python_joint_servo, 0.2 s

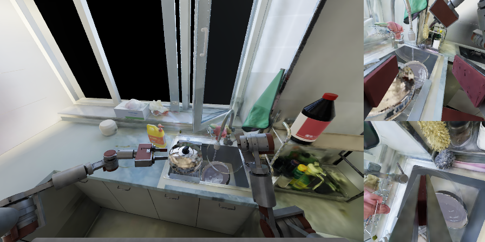R joints 128 -95 -97 -102 -32 106 77, 549 -368 464, 52 -44 -73, -85 -18 -50, 0. L joints -118 -57 149 -86 47 -37 -91, 513 115 477, 14 -98 -17, -97 -17 17, 62. Torso joints 234. Base. Camera 55 0 1034, 82 2 -58, 1 -100 -3
right.servo_j([2.233, -1.652, -1.699, -1.777, -0.553, 1.847, 1.350])
right.gripper.move(0.000)
left.servo_j([-2.054, -0.997, 2.608, -1.497, 0.820, -0.642, -1.584])
left.gripper.move(0.062)
torso.move(0.234)
base.move(0.000, 0.000, 0.000)

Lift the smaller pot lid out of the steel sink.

right.servo_j([2.228, -1.656, -1.708, -1.790, -0.553, 1.855, 1.334])
right.gripper.move(0.016)
